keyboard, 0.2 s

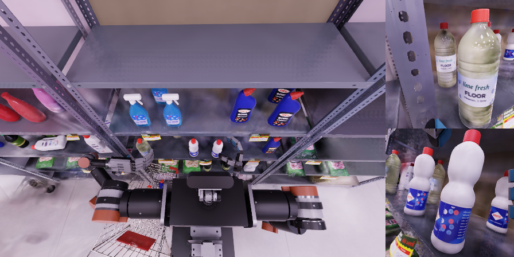R 178 1080 458, -91 6 41, -40 -38 -83, 116, tips -101 -42 147, -147 -178 139, -119 -197 137, -91 -215 134. L -424 1096 438, 4 35 94, 94 -33 8, 144, tips -104 36 147, -156 203 128, -127 221 126, -95 234 127. Camera 1227, -2 86 50, 100 2 0

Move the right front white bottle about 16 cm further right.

R> a28 r3 w12 k1 q6 j3 x22 thumb 0 -5 -2 index 11 15 4 middle 10 14 4 ring 10 16 4 L> x1
